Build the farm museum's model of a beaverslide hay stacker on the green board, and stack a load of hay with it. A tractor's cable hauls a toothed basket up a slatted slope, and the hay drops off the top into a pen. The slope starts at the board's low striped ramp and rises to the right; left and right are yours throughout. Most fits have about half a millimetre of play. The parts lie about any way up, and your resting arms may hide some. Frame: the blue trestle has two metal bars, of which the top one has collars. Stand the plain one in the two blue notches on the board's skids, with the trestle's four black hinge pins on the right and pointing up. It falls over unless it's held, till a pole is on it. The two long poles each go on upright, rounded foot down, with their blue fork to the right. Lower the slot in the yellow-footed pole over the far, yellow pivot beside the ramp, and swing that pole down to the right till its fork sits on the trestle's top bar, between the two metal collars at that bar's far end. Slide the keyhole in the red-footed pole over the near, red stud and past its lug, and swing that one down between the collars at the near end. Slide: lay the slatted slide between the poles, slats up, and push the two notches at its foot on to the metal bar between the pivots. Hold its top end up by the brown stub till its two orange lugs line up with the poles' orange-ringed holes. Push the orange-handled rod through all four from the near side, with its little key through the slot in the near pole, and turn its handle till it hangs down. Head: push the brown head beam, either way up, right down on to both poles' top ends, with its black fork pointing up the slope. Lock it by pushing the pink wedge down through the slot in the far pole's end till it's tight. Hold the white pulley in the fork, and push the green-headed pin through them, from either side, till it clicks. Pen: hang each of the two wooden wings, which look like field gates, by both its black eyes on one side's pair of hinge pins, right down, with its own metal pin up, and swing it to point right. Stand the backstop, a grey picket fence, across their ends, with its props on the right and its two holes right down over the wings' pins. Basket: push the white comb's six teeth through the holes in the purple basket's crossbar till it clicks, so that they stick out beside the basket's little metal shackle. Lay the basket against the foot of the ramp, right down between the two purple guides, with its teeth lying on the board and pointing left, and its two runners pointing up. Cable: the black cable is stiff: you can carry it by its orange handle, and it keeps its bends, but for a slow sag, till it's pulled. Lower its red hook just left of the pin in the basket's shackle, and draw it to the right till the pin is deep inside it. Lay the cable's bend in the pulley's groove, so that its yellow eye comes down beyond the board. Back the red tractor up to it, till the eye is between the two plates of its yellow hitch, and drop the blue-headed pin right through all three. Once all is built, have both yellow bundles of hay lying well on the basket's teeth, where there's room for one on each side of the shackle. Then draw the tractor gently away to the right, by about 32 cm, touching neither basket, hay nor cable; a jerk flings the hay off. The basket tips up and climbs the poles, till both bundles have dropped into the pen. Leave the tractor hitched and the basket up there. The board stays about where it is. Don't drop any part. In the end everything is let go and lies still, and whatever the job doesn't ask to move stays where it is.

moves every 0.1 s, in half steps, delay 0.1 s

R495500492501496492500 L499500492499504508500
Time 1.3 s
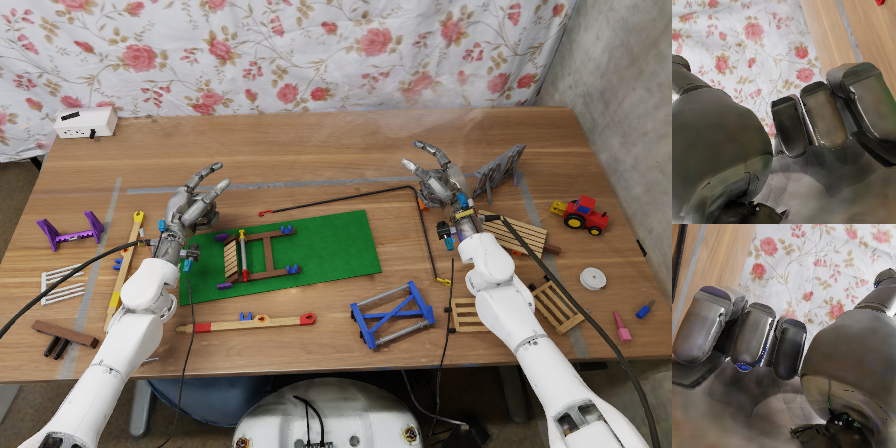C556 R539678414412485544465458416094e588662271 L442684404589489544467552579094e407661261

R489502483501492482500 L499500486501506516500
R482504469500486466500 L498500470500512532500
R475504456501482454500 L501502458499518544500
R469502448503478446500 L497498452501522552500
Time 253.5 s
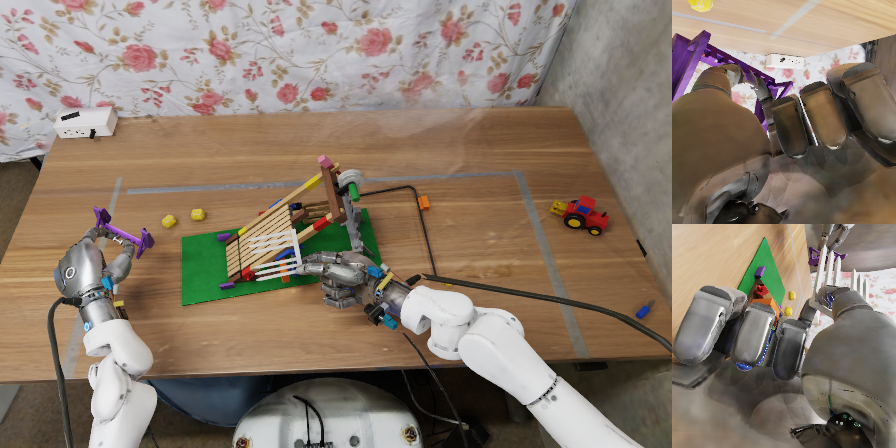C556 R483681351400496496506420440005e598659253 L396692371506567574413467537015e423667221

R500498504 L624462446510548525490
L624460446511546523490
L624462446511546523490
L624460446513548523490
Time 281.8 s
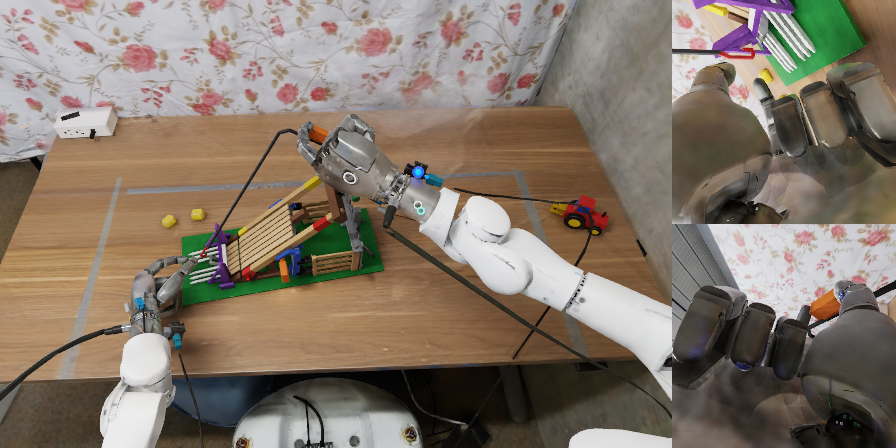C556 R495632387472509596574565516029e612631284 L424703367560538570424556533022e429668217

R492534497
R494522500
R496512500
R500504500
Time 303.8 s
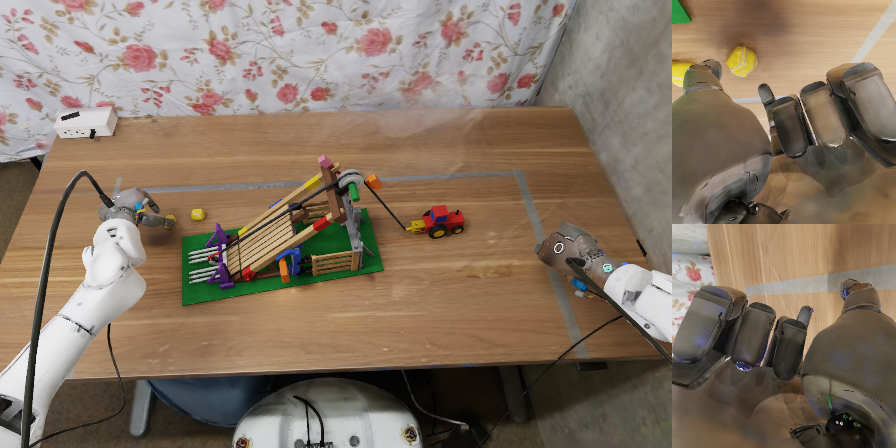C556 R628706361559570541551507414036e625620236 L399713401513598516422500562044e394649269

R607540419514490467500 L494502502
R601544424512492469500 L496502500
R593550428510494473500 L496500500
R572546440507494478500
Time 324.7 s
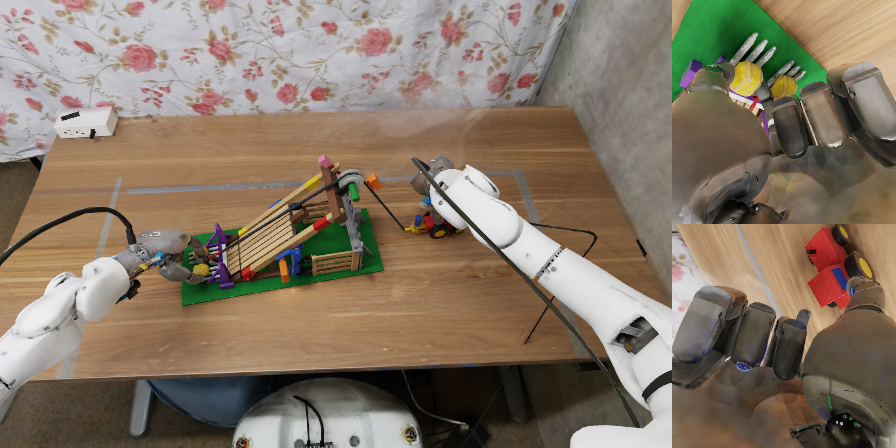C556 R557700400548587510518501402049e603637292 L427714367519598496480508598024e378635250

L498516498498500498490
L498514498
L496512500
L498508500
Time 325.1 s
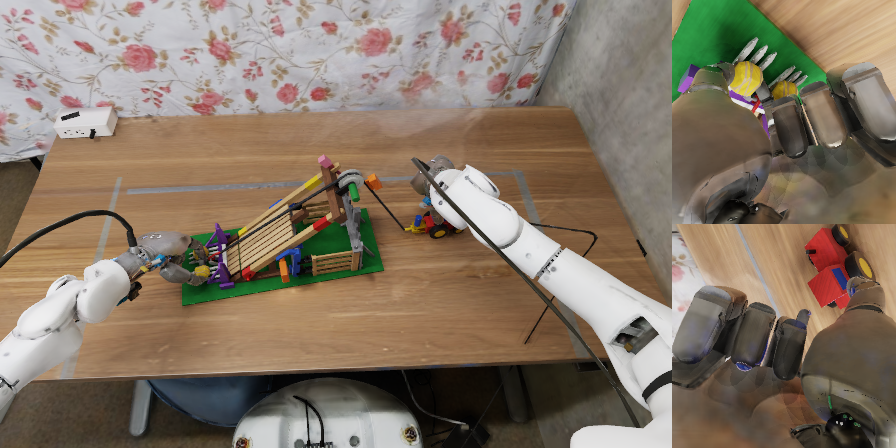C556 R557700400548587510518501402049e603637292 L427717367520598495480509598024e379636250

L498504500
hold
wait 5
R508518501500498502491 L500500500500500500514
R518536501502498502491 L500500500500500500509
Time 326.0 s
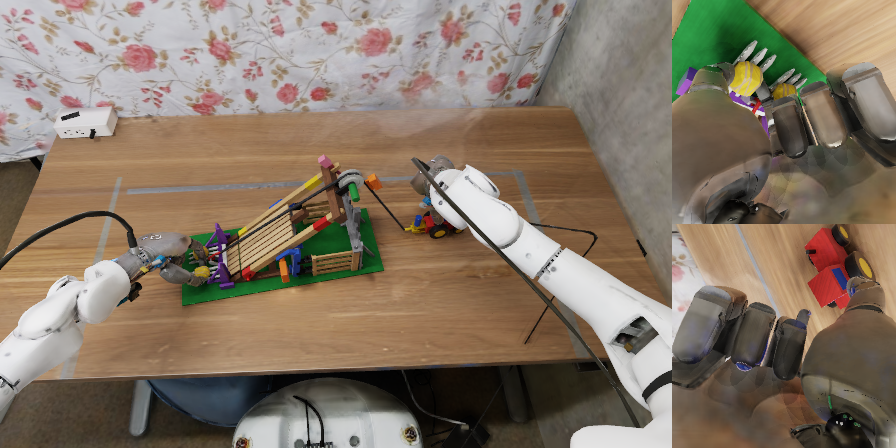C556 R557701400548587511519502402047e603637291 L427717367520598495480509598024e379637250

R522538497500500500495 L500500500500500500509
R520526497
R512516501500500498495 L498486500
R510514501500500498495 L494472502
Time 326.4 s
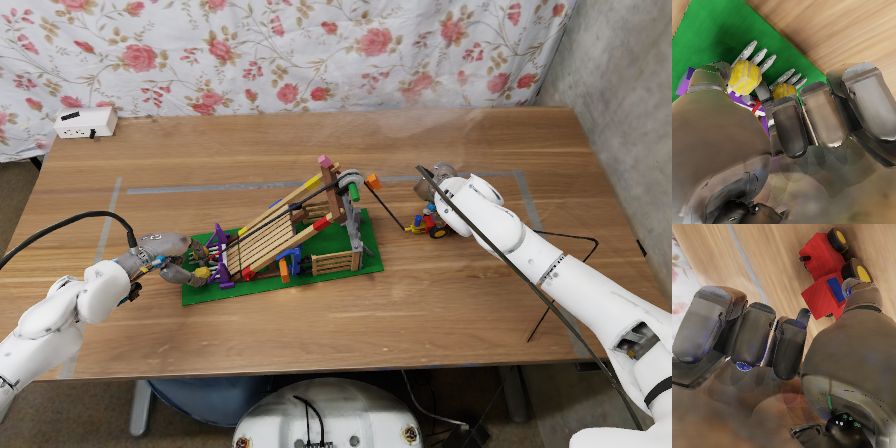C556 R560706400548587511519502402039e604638290 L427717367520598495480509598029e378635250

R506510498500500500462 L484448497
R502506498500498500464 L478436493
R502504496500500500477 L480446493
R504504496500500500477 L483458489
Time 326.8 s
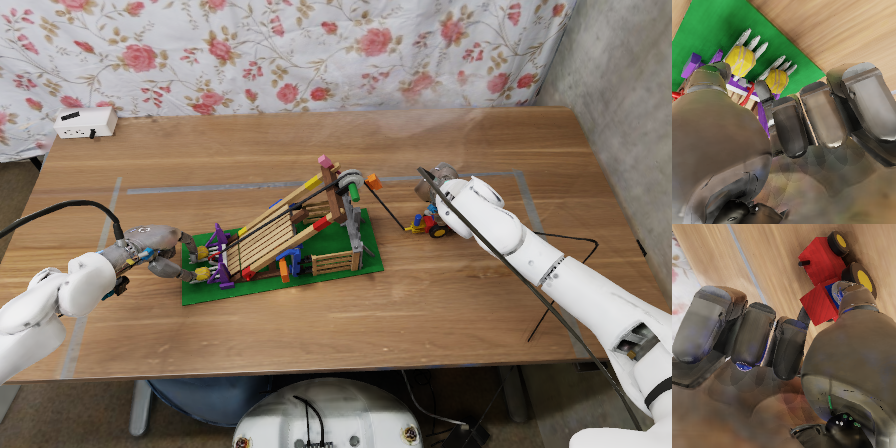C556 R560706401548587511519502402025e604638290 L423706366520598495480509598029e375630248

R504504496498500500477 L481468485
R504504496 L483472487e498494476
R502504498 L487476489e504510474
R502504498 L491480489
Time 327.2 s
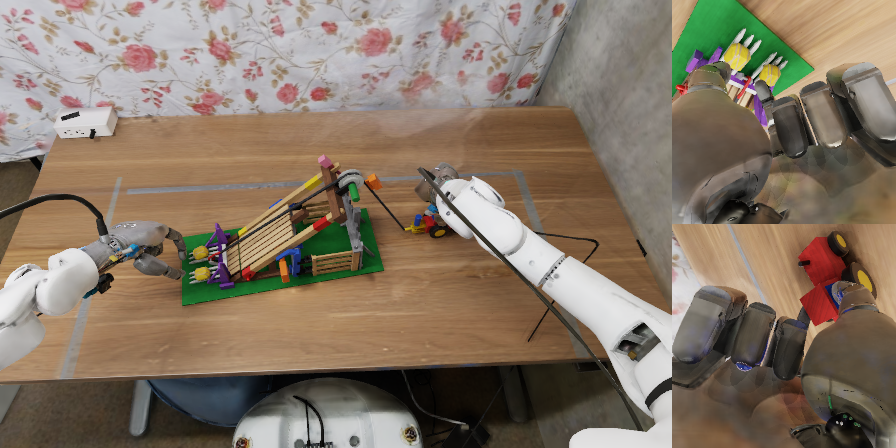C556 R560706401548587511520502402025e604638290 L420702363520598495480509598029e373626245

R502504498 L490480495
R500502496 L494484494
R500502498 L494486494e505516482
L494486494e509522481
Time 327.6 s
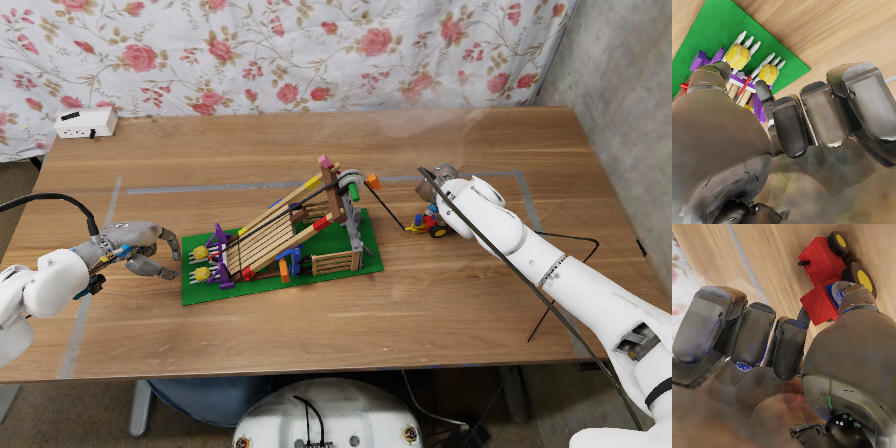C556 R561706401548587511519502402025e604638290 L418699361519598495480509598029e374626242

L494486494
L494488500
L500494498
L502498498
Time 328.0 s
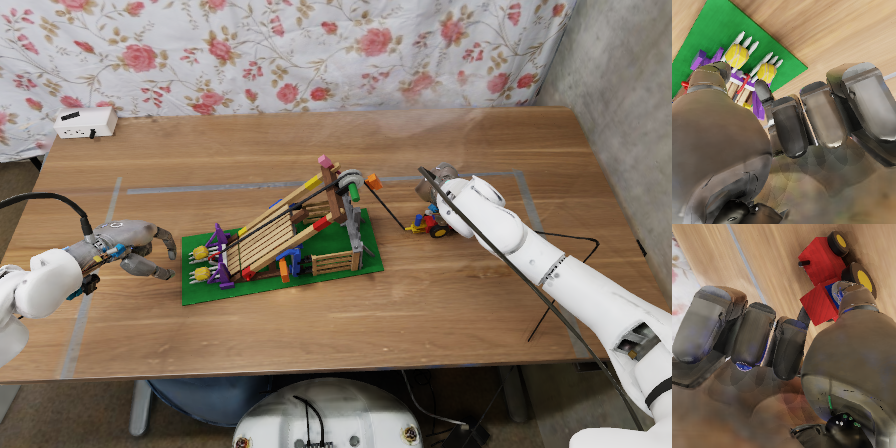C556 R561706401548587511519502402025e604638290 L417697361520598495480509598029e374628240

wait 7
R504502498
R508502501
R516502501
R522502503
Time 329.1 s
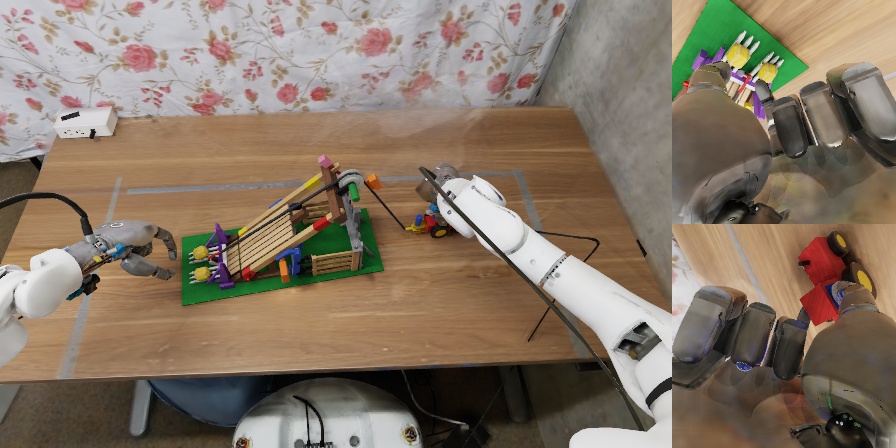C556 R561706401548587511519502402025e604637290 L417697361520598495480509598029e374628240

R522502503
R522502503
R522502501
R524502502
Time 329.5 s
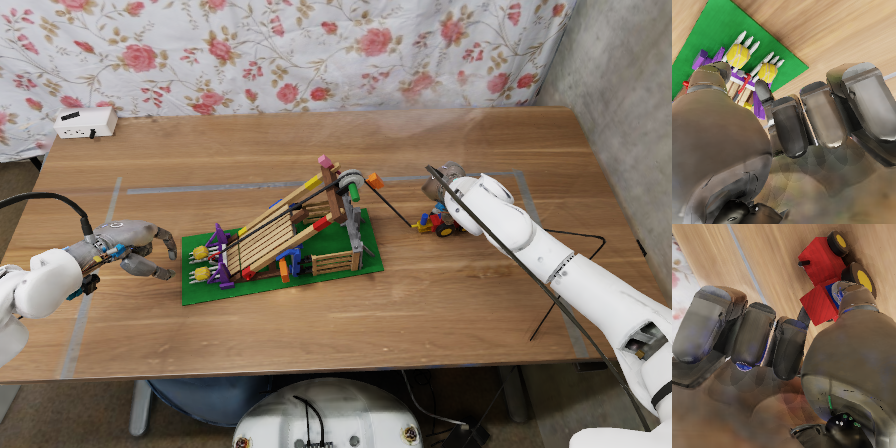C556 R565706401548587511520501402025e606636289 L417697361520598495480509598029e374628240

R524502504
R526502504
R526502504
R526502504
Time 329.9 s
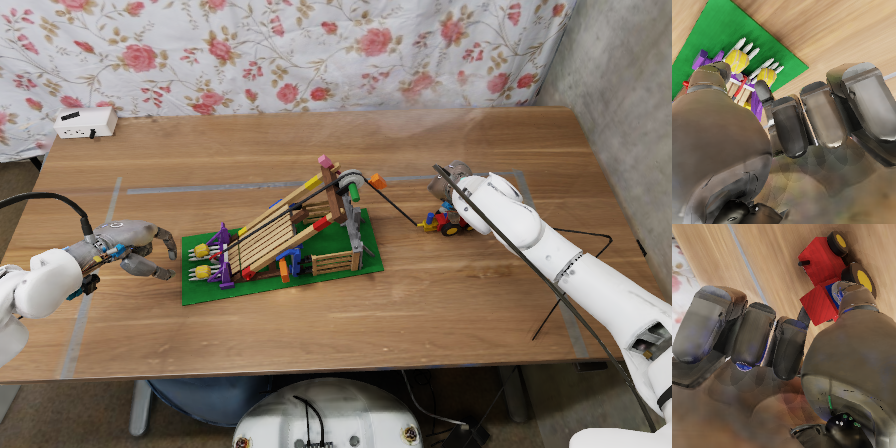C556 R568706402548587511520501402025e607635289 L417697361520598495480509598029e374628240

R524502504
R524502504
R524502504
R524502504
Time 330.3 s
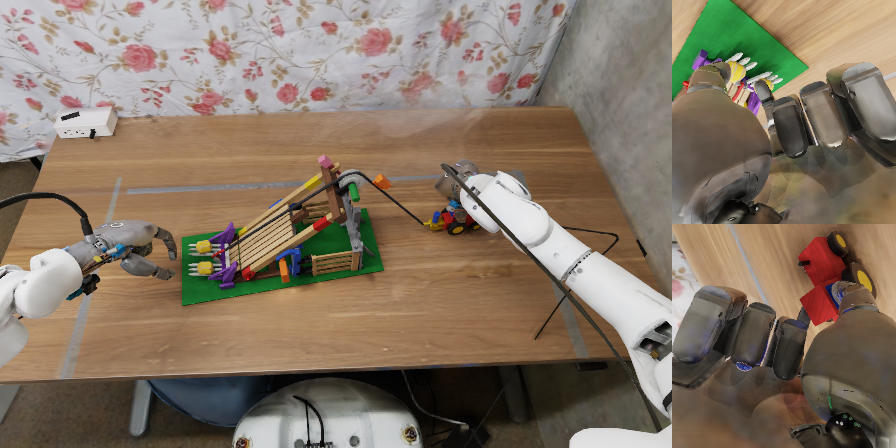C556 R572706403548587511520501402025e608634288 L417697361520598495480509598029e374628240

R522502501
R522502501
R518502501
R518502501
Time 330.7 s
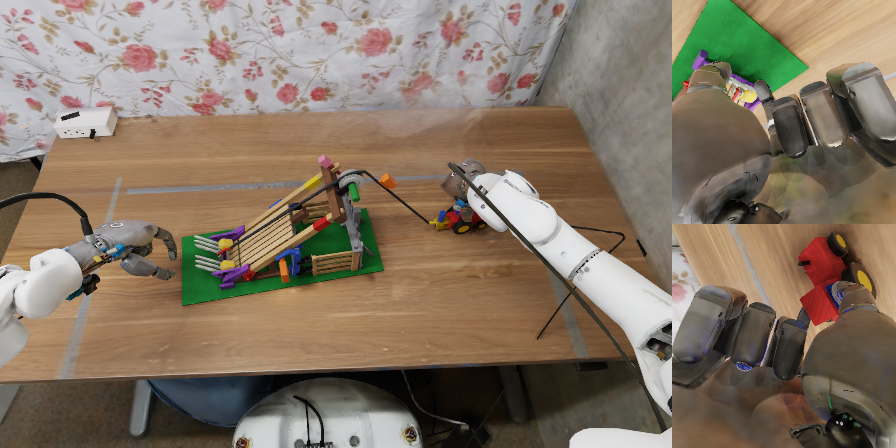C556 R575707403548587511519502402025e609633288 L417697361520598495480509598029e374628240

R518502501
R516502501
R512502501
R508502501
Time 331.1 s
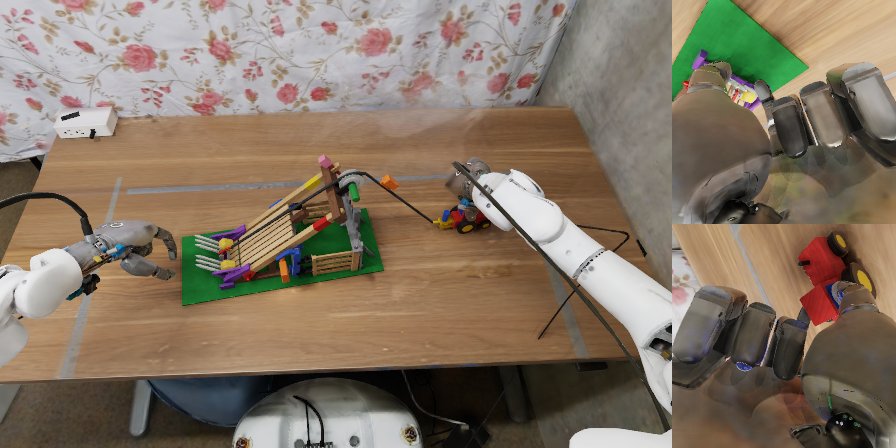C556 R577707404548587511519502402025e609633288 L417697361520598495480509598029e374628240

R506502498
R504502498
R504502498
R504502498
R504502498
R504502498
R504502498
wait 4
R508502501
R512502501
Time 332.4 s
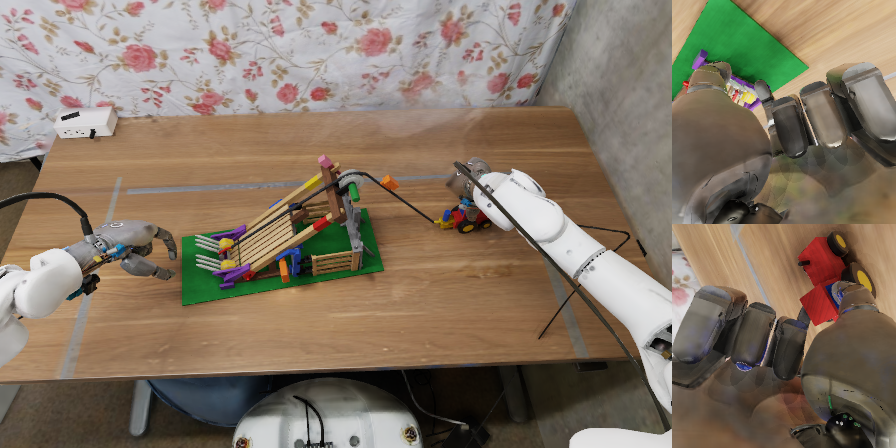C556 R577707404548587511519501402025e609632287 L417697361520598495480509598029e374628240

R526502504
R536502504
R544502507
R544500507
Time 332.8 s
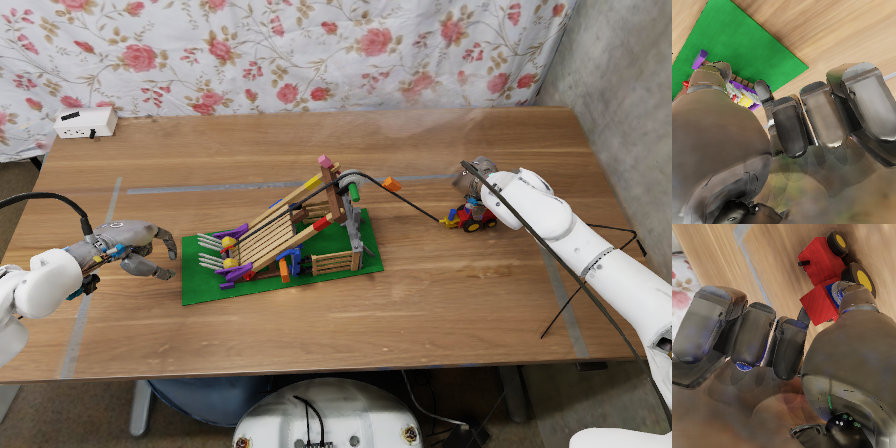C556 R582707405547587511520502402025e610631287 L417697361520598495480509598029e374628240

R546500507
R546502507
R548502507
R546500507
